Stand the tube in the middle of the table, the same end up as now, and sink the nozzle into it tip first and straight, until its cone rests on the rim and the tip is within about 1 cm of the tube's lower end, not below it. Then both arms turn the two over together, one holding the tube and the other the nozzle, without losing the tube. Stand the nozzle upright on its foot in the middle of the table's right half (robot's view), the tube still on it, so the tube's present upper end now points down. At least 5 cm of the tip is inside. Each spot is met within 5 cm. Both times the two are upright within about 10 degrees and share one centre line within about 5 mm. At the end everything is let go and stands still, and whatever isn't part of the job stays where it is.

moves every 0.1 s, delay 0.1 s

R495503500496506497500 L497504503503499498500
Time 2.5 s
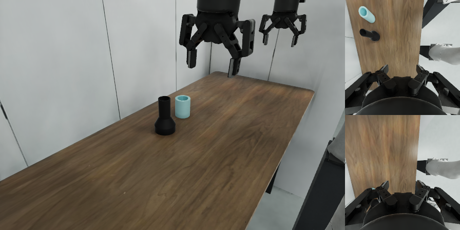C528 R599538456503600498581496441085e693468387 L522532361497600502580503440085e618469285

R490507501491512494500 L493509506506499497500
R481512503484520489500 L487517511511498494500
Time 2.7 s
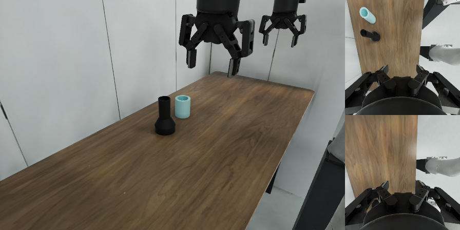C528 R597539455506599491575490435085e688466390 L521533362499600506581504441085e617469286

R475515505480526486500 L484521514514498493500
R474514504479528485500 L483522515515498492500
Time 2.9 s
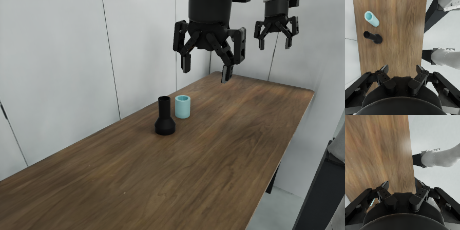C528 R594542456511597480564477426085e680462396 L519536364503599513582505442085e615468286

R474513503479528486500 L484521515515497493500
R475512501479528487500 L485520516515497492500
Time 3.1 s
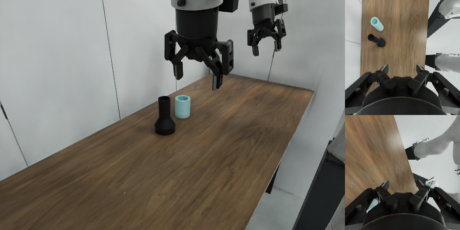C528 R587546456516589458538455419085e665460408 L515542367509596527584507446085e610466287

R475513502479528487500 L485520516515498492500
R474515504479528486500 L484521516515498492500
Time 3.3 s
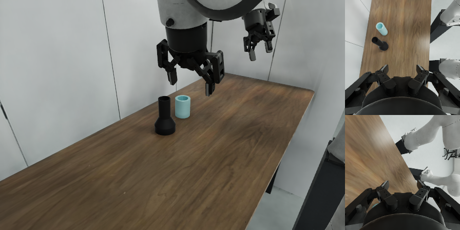C528 R582549456513580442516440421085e656460417 L512546370514592537585508448085e605464288

R474514503479527486500 L483521516515497493500
R474514503479527486500 L484521516515497493500
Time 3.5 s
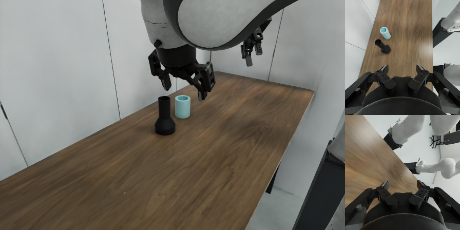C528 R577553457508569428493428431085e649463425 L508550374518586547587509451085e599463290

R474514503480528486500 L484520516515498493500
R474514503480528487500 L484520517515498493500
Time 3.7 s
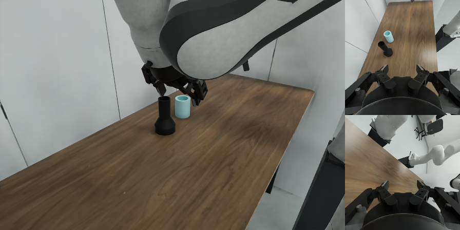C528 R572556457498557418471421446085e643466432 L506555376521580556588509454085e592461292

R474514503479528487500 L483520517515498493500
R474515502479528487500 L484520517515497493500
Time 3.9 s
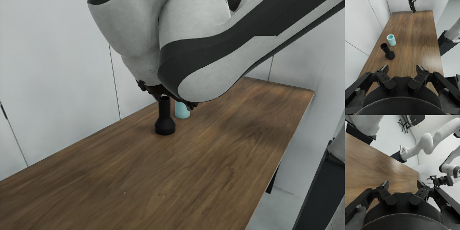C528 R566559458485544412454418467085e640468437 L502559380524572565589510456085e586461296

R474517502479528487500 L484520516515497492500
R474517502480529486500 L484520517515498492500
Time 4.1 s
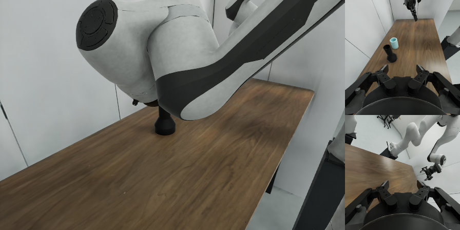C528 R561563459470532410441420491085e638471441 L500563383526563573591509460085e578460303

R474517502480529486500 L484520517515498493500
R475518502480528486500 L484521518515497493500
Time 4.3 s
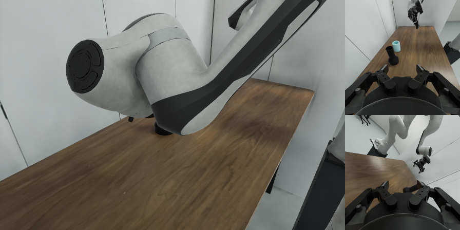C528 R556566459454523414433428516085e637472443 L497567386529554579592508462085e571461311

R475518502480528487500 L485520517515497493500
R475519502480529487500 L486521516515498493500
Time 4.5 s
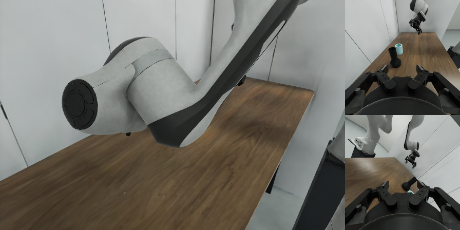C528 R551570460439516422432439540085e637472443 L494572390529543585593506465085e563464321

R474519501480529486500 L486521516515497493500
R475519500480528486500 L487521518515497493500
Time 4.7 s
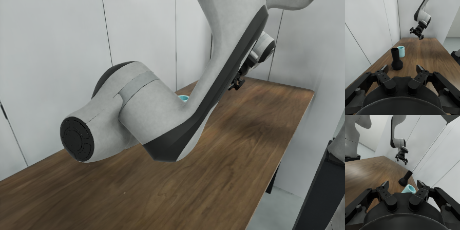C528 R546574461425512435438454563085e636472442 L492576393530532590594505467085e555469330

R475518501481528486500 L488521518515497493500
R479517500483526487500 L491518517513498494500
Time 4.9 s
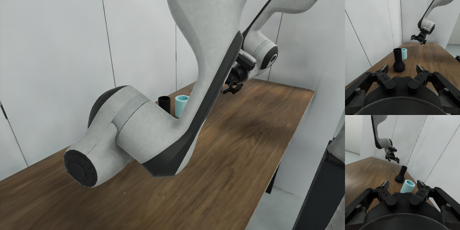C528 R541578461414512450448471581085e636471440 L490580397529521593595503470085e548475336

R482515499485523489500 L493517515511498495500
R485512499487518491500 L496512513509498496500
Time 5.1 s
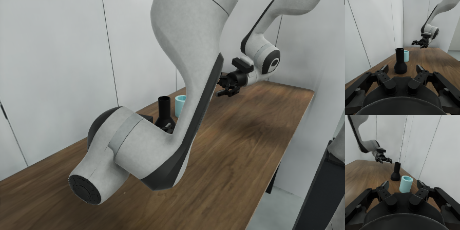C528 R538581461409514460458482589085e636470438 L489583399529514595596502471085e543480339

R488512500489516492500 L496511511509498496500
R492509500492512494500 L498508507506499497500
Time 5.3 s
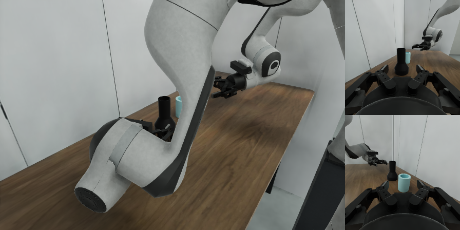C528 R534584461405517473471495596085e635470436 L488586402527505596596500473085e538485342

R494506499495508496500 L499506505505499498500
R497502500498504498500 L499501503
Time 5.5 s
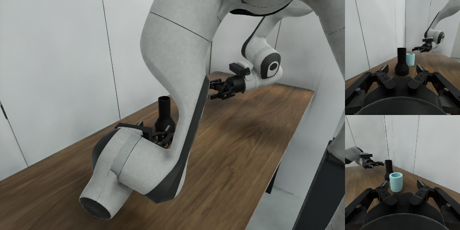C528 R533585461404519478477500597085e635469434 L488588403527502596596500473085e536487343

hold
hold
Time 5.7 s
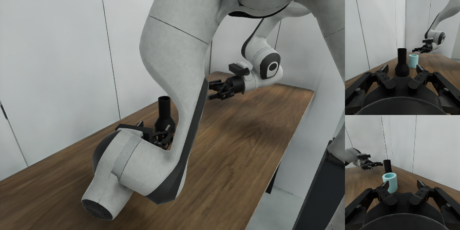C528 R533586461404520479479500598085e635469434 L488588403527501596596500473085e536488343

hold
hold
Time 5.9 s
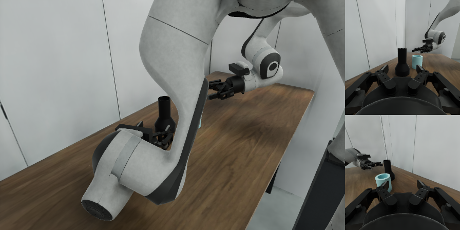C528 R533586461404520479479500598085e635469434 L488588403526501596596500474085e536488343

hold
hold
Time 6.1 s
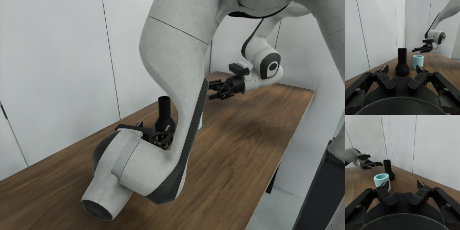C528 R533586461404520479479500598085e635469434 L488588403526501596596500474085e536488343

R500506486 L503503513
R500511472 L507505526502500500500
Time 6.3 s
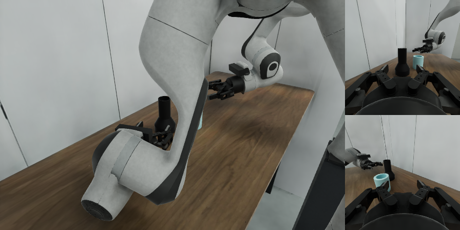C528 R533586460404520479479500598085e634469434 L488588404526500596596500474085e536488344

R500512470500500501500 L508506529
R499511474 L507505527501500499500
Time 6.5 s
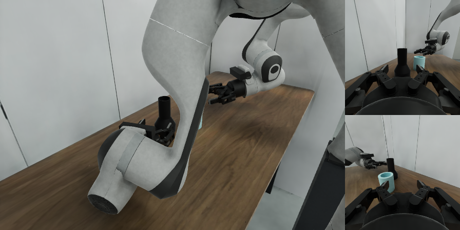C528 R533589452404520479478500598085e633469433 L491589412527499596596500473085e536489345

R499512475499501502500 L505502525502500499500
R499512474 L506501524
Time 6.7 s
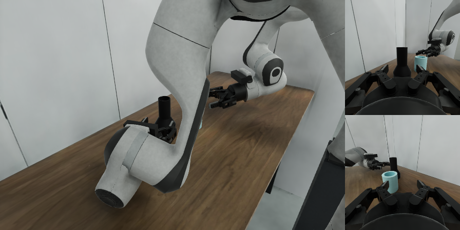C528 R533591447404519479479500598085e631470432 L492589416527497596596500473085e536490347

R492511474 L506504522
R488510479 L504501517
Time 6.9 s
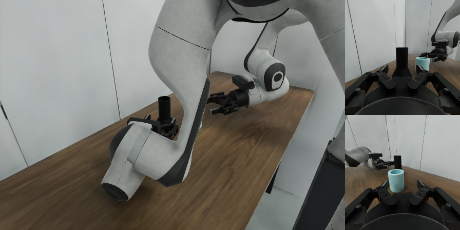C528 R532593442404518479479500598085e629471432 L493590421527496596596500473085e537491349

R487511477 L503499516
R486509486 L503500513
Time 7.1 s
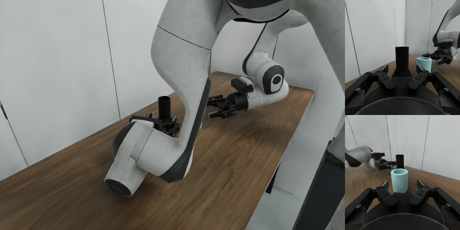C528 R530595437404518479479500598085e628472432 L494590424527496596596500473085e537491349

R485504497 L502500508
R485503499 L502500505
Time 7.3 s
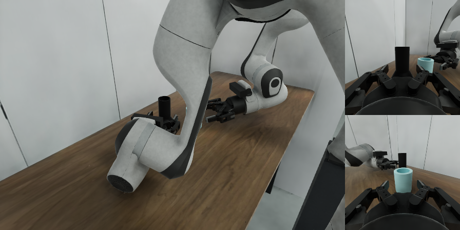C528 R527596435404518480479500598085e625473432 L494590427527496596596500473085e538491350

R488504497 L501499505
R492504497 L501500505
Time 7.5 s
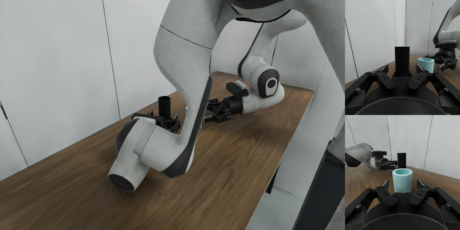C528 R524597434404518479479500598085e624474432 L495590427527496596596500473085e538491350

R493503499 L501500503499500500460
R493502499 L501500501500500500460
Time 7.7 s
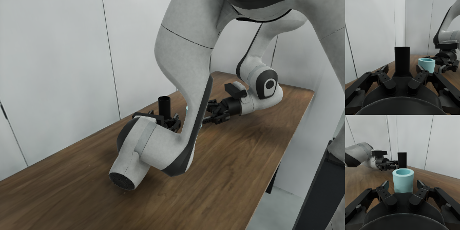C528 R523597434404518479479500598085e623475432 L495590428527497596596500473081e538491351

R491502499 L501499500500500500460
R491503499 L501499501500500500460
